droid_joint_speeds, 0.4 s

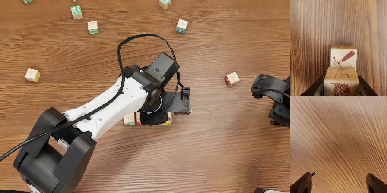R joints -15 87 68 -73 -1 -75, 243 -316 133, -1 0 -100, 87 -49 -1, 62. L joints -40 110 74 -46 11 48, 269 -17 52, -2 -25 -97, -100 -1 2, 30. Camera 28 30 890, 33 -1 -94, -3 -100 0

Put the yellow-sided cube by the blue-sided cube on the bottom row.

[0.00, 0.00, 0.00, 0.00, 0.00, 0.00, 0.37, -0.02, 0.00, 0.01, -0.01, 0.00, -0.01, 0.81]
